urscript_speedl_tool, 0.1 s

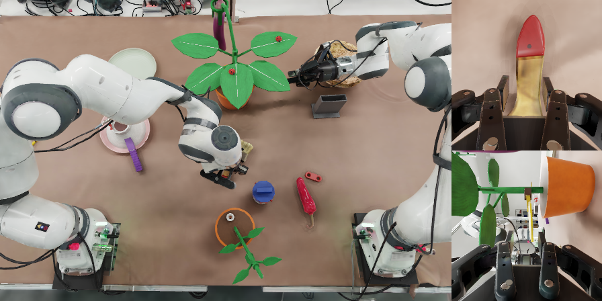R 236 891 620, -98 -1 -22, -1 100 -1, 36. L 8 1017 306, 5 100 5, -91 2 42, 38. Camera 1053, -1 94 35, 100 1 0

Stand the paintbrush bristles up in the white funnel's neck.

speedl(in_tool([0.000, 0.000, 0.000, 0.00, 0.00, 0.00]), a=5) # right
rq_move(149) # right
speedl(in_tool([0.010, 0.120, -0.062, -0.20, -0.31, -0.25]), a=5) # left
rq_move(254) # left
